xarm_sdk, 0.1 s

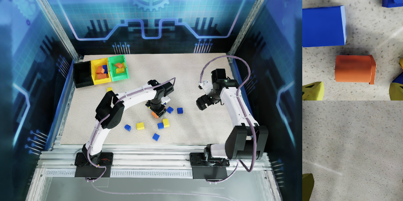R 279 -311 150, 25 -1 -97, 46 -88 12, 88. L 266 -25 56, -2 1 -100, -69 -72 1, 61. Camera -159 -27 943, 49 3 -87, 1 -100 -3
right.set_servo_cartesian([278.6, -311.4, 150.2, 172.8, -12.3, 29.1])
right.set_gripper_position(802)
left.set_servo_cartesian([265.6, -25.4, 55.6, 179.7, 1.1, -43.9])
left.set_gripper_position(560)

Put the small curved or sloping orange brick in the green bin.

right.set_servo_cartesian([278.6, -311.4, 150.2, 172.8, -12.4, 29.1])
right.set_gripper_position(807)
left.set_servo_cartesian([270.9, -28.9, 30.2, 180.3, -1.8, -45.9])
left.set_gripper_position(594)
